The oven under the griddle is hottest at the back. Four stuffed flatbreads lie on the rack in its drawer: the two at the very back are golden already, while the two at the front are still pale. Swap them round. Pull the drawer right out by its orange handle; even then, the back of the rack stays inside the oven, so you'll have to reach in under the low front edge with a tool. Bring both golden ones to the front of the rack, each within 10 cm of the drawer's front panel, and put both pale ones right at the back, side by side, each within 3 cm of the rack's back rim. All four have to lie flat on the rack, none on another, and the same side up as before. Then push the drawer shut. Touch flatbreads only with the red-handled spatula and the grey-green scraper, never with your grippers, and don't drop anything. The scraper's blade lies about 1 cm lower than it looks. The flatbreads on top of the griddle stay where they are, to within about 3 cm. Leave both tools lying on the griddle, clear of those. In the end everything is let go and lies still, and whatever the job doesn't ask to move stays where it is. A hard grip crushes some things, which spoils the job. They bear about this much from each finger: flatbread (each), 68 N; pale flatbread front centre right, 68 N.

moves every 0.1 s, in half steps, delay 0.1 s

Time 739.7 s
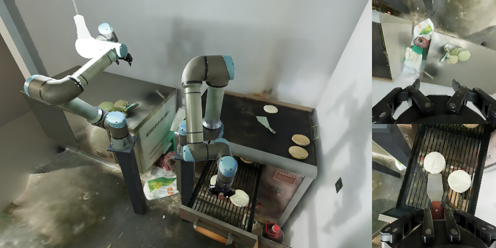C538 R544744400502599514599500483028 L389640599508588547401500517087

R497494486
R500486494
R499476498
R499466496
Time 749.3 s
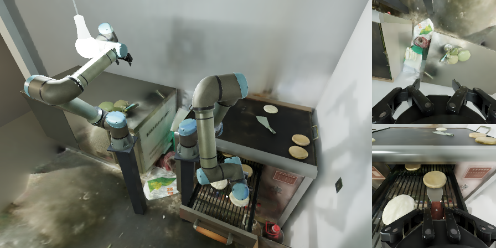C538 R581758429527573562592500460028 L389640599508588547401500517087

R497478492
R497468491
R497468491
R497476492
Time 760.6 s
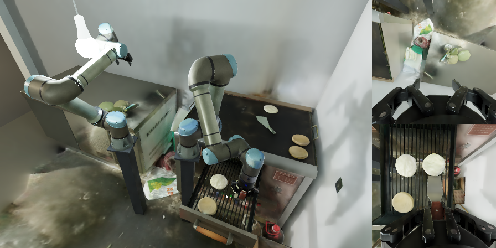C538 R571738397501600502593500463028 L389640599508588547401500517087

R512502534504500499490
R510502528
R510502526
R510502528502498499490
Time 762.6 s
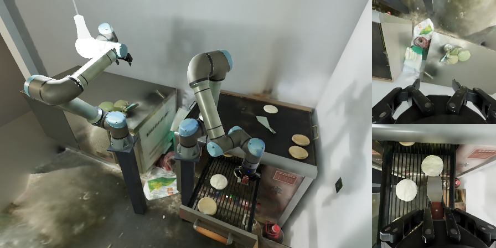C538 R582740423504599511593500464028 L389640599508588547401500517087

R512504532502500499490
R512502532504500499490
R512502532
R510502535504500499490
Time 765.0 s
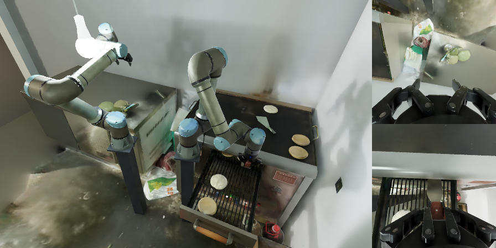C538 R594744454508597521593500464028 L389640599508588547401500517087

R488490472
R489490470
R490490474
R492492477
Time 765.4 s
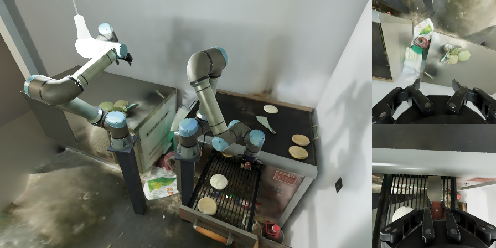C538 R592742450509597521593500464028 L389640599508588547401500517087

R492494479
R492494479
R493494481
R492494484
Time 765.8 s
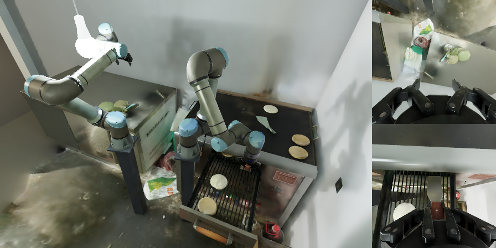C538 R591741446509597521593500464028 L389640599508588547401500517087

R493494486
R495494487
R495494487
R497496491
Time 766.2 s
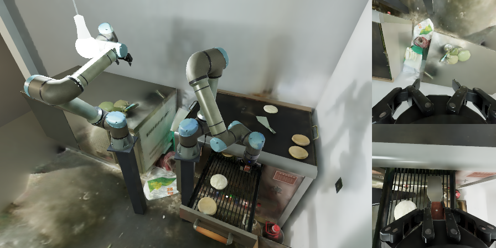C538 R589741443509597521593500464028 L389640599508588547401500517087

R497486492
R499474496
R499466496
R499476498
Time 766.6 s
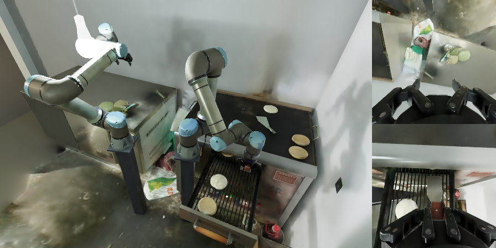C538 R589738442509597521593500464028 L389640599508588547401500517087

R499488498
hold
hold
hold
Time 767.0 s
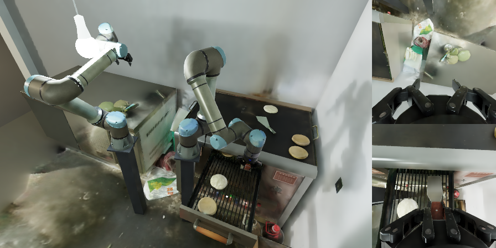C538 R589735442509597521593500464028 L389640599508588547401500517087

hold
R490504497503500501490
R464520494507498502490
R429538492516496503490
R399552498524496502490
R386554507531496497490
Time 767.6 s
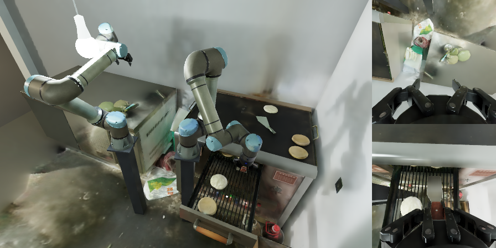C538 R581739441507596527594503465028 L389640599508588547401500517087

R387552522533496490490
R398544535532498484490
R419534540530500483490
R443522538524500483490
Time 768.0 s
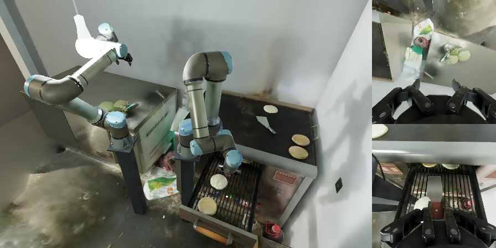C538 R561748444513588545595503468028 L389640599508588547401500517087

R467514527515500488490
R486506516506500494490
R498502505
hold
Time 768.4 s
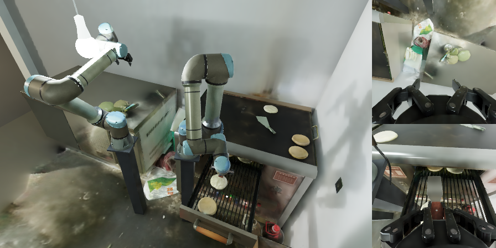C538 R555750448518583553595500468028 L389640599508588547401500517087

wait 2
R502512506
R502522510504500499490
R503532514
R503532514506500498490
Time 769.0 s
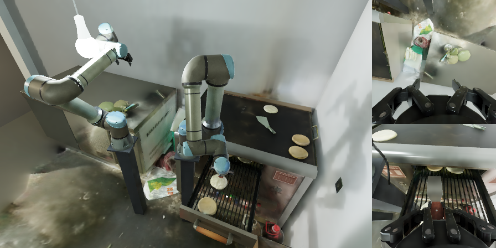C538 R555753449519582553595499468028 L389640599508588547401500517087

R505532513
R503528514504500501490
R507520519504500501490
R510514526
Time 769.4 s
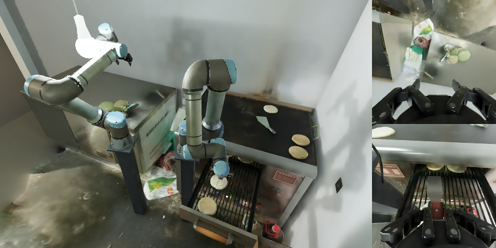C538 R556758451519581555595500468028 L389640599508588547401500517087

R510510526504500499490
R510506528
R511504530
R512502534502500499490
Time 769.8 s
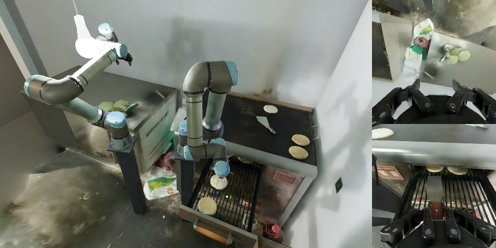C538 R558760456520580557595500467028 L389640599508588547401500517087

R512502532
R512502532
R512502532502500499490
R508502521
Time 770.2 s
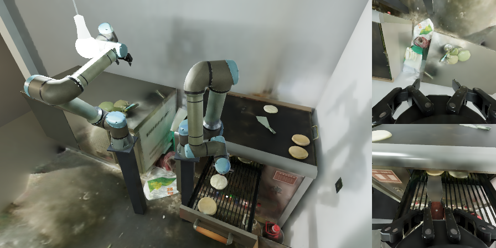C538 R560760462520579558595500467028 L389640599508588547401500517087

R508500521
R510502526
R512502534
R513502531502500499490
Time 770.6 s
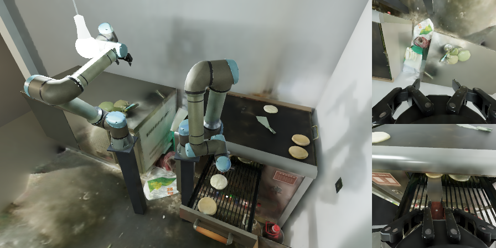C538 R562760466520579558595500467028 L389640599508588547401500517087

R512502532
R512502532
R507502525
R508502523
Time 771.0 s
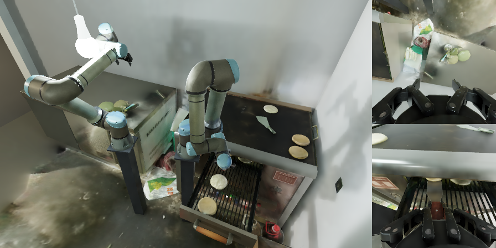C538 R564761471520578559595500467028 L389640599508588547401500517087

R510502526502500499490
R512502534
R512502534
R512502532502500499490
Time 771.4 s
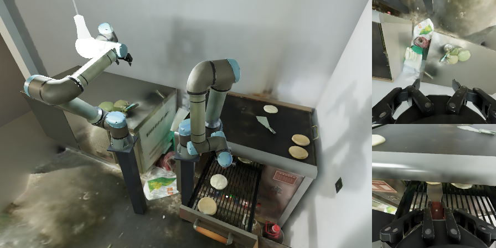C538 R566761476521578559595500467028 L389640599508588547401500517087

R510502533
R506502523
R500502506511500496490
R497502491523500494490
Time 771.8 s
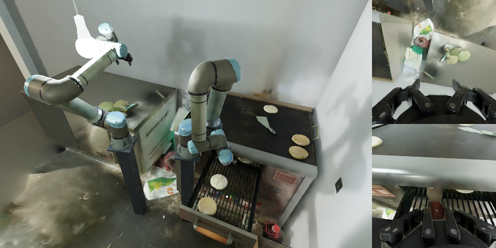C538 R567761480521577560595500467028 L389640599508588547401500517087

R492500479519500493490
R490498474509500497490
R487496471
R488496468
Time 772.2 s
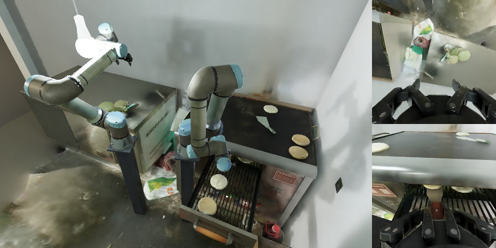C538 R566761477523570567595500467028 L389640599508588547401500517087

R487496471
R487494471
R487494471
R490496474
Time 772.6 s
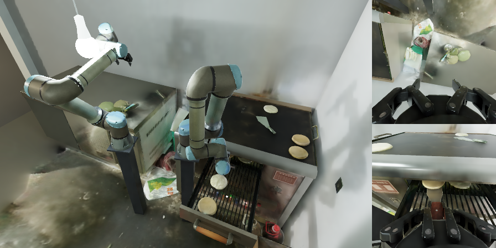C538 R564760471524570567595500467028 L389640599508588547401500517087

R490496472
R490496472
R487496469
R487496471
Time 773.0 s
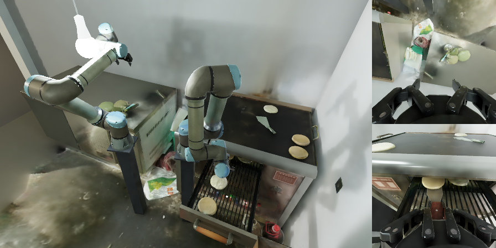C538 R562760466524570567595500467028 L389640599508588547401500517087

R487496471
R489494470
R488494468
R490496472
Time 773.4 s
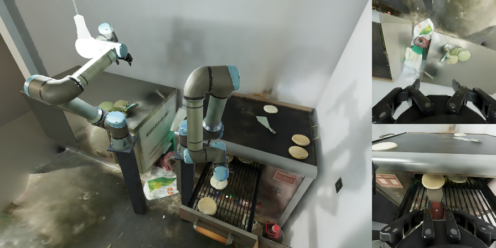C538 R560759460524570567595500467028 L389640599508588547401500517087

R489496474
R489496474
R487496471
R488496468
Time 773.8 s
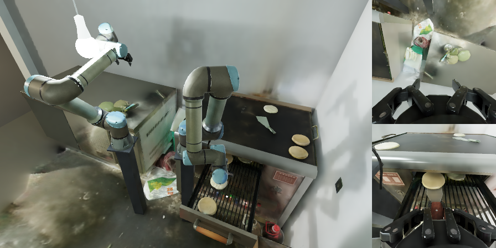C538 R558758455524570567595500467028 L389640599508588547401500517087

R487496471
R489496474
R489498474
R490498474
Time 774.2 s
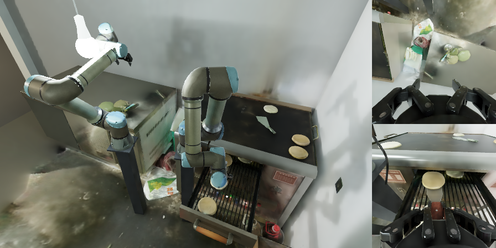C538 R555757450524570567595500467028 L389640599508588547401500517087

R490498474
R489496476
R491498480
R491498482
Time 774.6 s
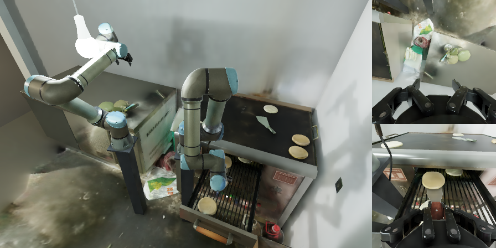C538 R554757445524570567595500467028 L389640599508588547401500517087

R494498483
R492498484
R495498491
R495488493
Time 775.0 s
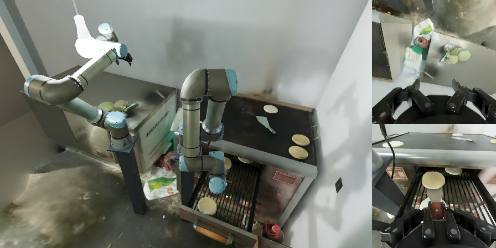C538 R553757442524570567595500467028 L389640599508588547401500517087

R498476494
R497468491
R497468491
R497478492
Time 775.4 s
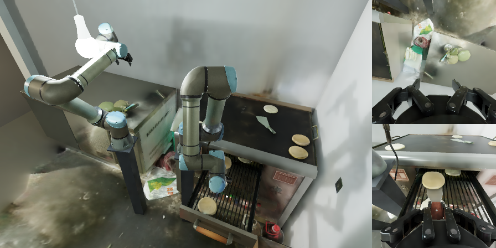C538 R552752441524570567595500467028 L389640599508588547401500517087

R499490496
hold
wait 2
R502502493500506500490
R503508473499524503490
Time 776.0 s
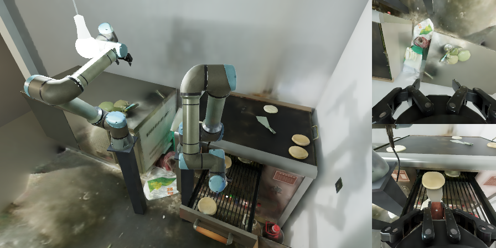C538 R552751440524570567594500467028 L389640599508588547401500517087

R506514445496552506490
R503516416494576506490
R495514391495594504490
R481508371496604501490
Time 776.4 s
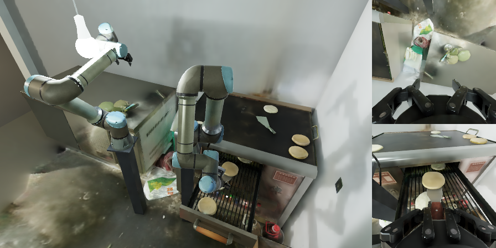C538 R552753429543573553578501437028 L389640599508588547401500517087

R465502364499608498490
R451492365501606496490
R438484376501598491490
R433480392500584489490
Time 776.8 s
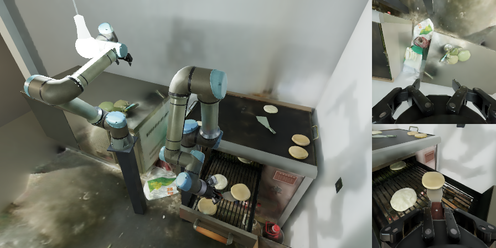C538 R545753404567573514521499402028 L389640599508588547401500517087

R441480419500564489490
R461486450502540493490
R482494481501518497490
R497498497
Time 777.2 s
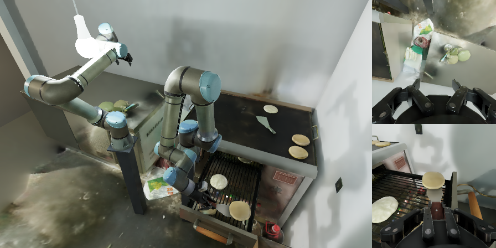C538 R536749390571569488484500401028 L389640599508588547401500517087

hold
hold
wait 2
R502512499501504504490
R502524499503506509490
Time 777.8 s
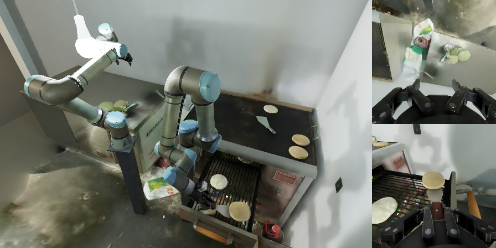C538 R535749390571569487482499402028 L389640599508588547401500517087

R503534501505508513490
R503536503504508516490
R503536503504508516490
R503524503502506510490
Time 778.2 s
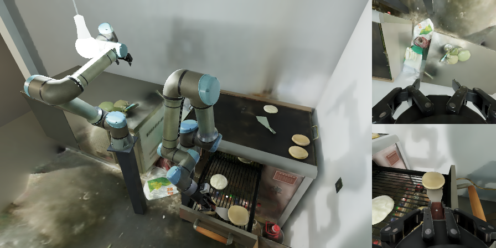C538 R535755390564575485477500403028 L389640599508588547401500517087

R506500500504502518490
R513482500508500527490
R514472497508500533490
R509470497506500528490
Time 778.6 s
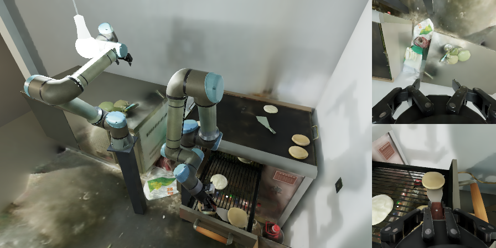C538 R537756390556582486476500403028 L389640599508588547401500517087

R508468497504500524490
R506478498504500516490
R508480497504500516490
R509478497504500518490
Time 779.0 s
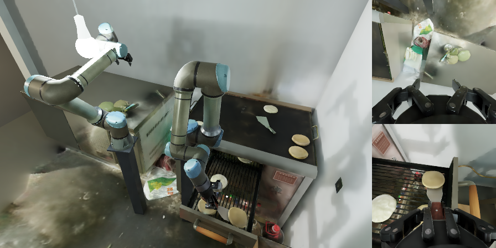C538 R538750390541591490475500403028 L389640599508588547401500517087

R513468495504498524490
R508478499504500516490
R495484504502500512490
R480488509503500509490
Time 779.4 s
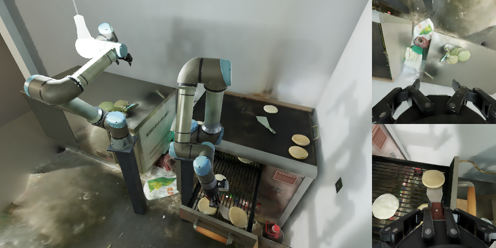C538 R540746390531595492476500403028 L389640599508588547401500517087

R474486511503498514490
R474484511503498514490
R474484511503500514490
R483488506501500508490
